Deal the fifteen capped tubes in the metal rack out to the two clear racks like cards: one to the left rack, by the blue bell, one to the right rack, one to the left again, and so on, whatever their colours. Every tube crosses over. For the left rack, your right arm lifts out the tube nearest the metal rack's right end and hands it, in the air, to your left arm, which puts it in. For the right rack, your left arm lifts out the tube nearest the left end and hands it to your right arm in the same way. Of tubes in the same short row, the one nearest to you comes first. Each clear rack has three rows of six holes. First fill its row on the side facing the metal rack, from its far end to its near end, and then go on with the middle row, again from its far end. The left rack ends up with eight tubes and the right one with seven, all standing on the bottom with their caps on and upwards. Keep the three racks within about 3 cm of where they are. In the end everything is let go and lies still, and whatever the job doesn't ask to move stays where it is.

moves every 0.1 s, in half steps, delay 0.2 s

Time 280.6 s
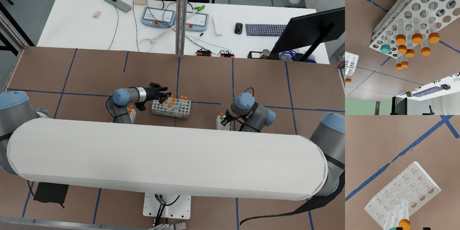C566 R578809379493599507433500426029 L497784414573554542450501586036

hold
hold
hold
hold
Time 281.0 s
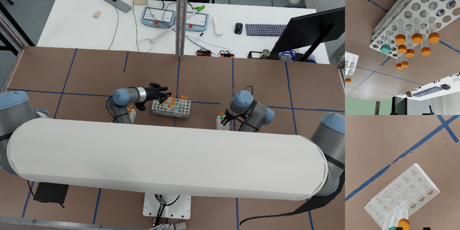C566 R578809379494600506434500425029 L497784414573554542450501586036

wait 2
R494506506500498500500
R474518528500492500500
R442536561500480498500
R403550598498468498500
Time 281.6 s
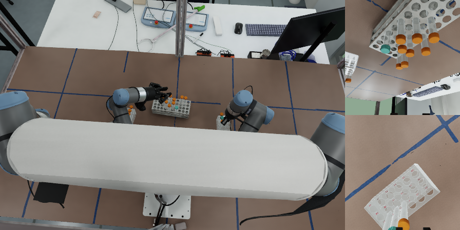C566 R577809379494600505434500425029 L497784414573554542450501586036

R364558633498456498500
R327556658496448496500
R300544672496442496500
R338526635496454496500
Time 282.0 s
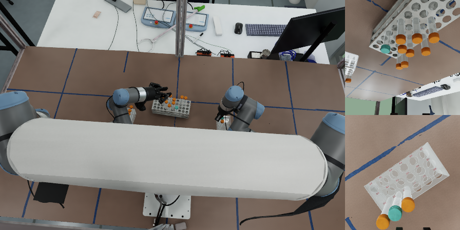C566 R565816391494600504446500416029 L497784414573554542450501586036

R330510633496452498500
R327492628496452498500
R325480622496452498500
R336470609496456498500
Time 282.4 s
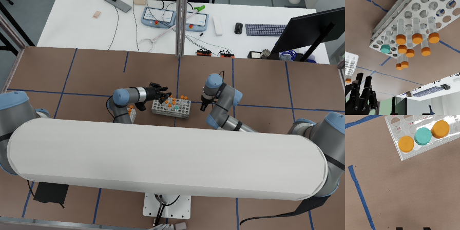C566 R544819409495600501464499407029 L497784414573554542450501586036

R370470582498466498500
R414476555498478500500
R448484532500486500500
R473490516500492500500
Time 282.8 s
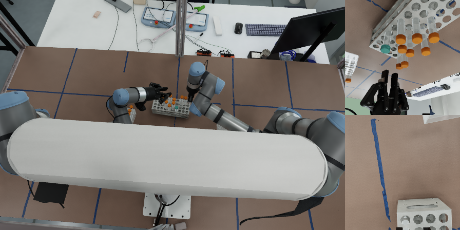C566 R526816421496600498481498402029 L497784414573554542450501586036

R486496507
R494496504
R496498502
hold
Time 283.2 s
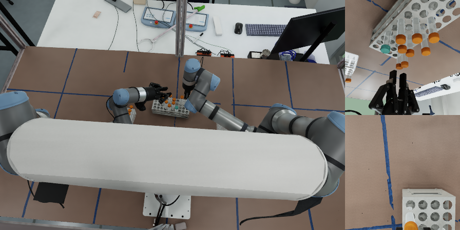C566 R523815423495600498484498401029 L497784414573554542450501586036

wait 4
R502506500
R502510500
R504514500
R504516498
R504518498500502498500
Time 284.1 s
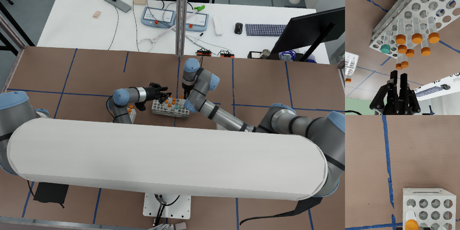C566 R522815424496600498484498401029 L497784414573554542450501586036

R504518496
R502518496
R500518494
R500516496
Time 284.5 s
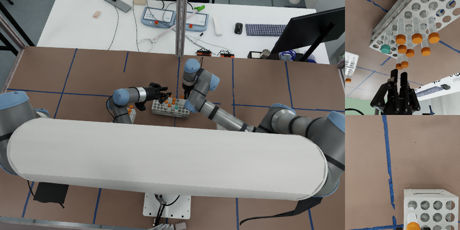C566 R523817424496600499484498401029 L497784414573554542450501586036

R500516496
R500516496
R500514496
R500514494
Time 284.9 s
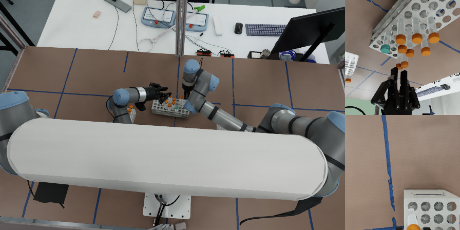C566 R523818424496600499483498401029 L497784414573554542450501586036

R500514494
R500514494
R500514496
R500514496
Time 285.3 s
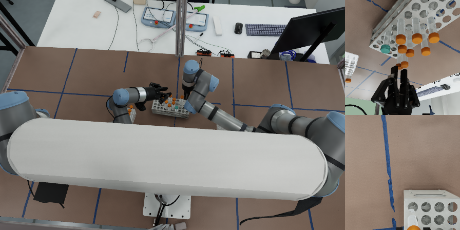C566 R523819424496600499483498401029 L497784414573554542450501586036

R500514496
R500514496
R500512496
R500510496
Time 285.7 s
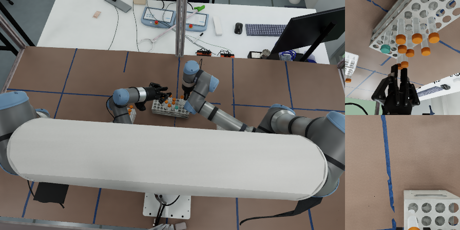C566 R523820424496600499483498401029 L497784414573554542450501586036

R500508496
R500506494
R500506496
R500504496
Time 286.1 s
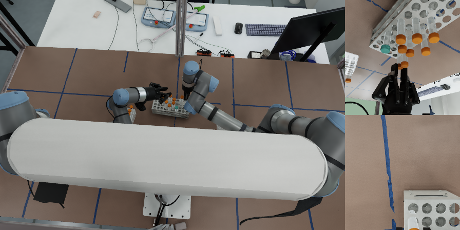C566 R522821424496600499483498401029 L497784414573554542450501586036

hold
hold
hold
hold
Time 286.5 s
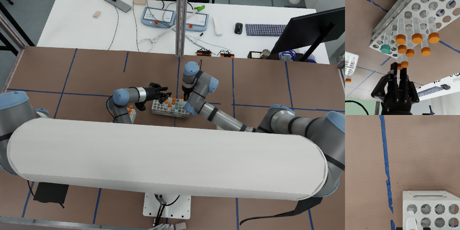C566 R522822423496600498484498401029 L497784414573554542450501586036

hold
R500498500500500500471
R500498502500500500471
R500496502500500500471
R500492504
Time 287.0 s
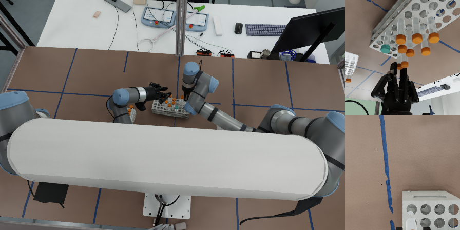C566 R522822423496600498484498401029 L497784414573554542450501586036

R498482504500500500480
R496470506500500500480
R496460506500500500480
R496452506502500498490
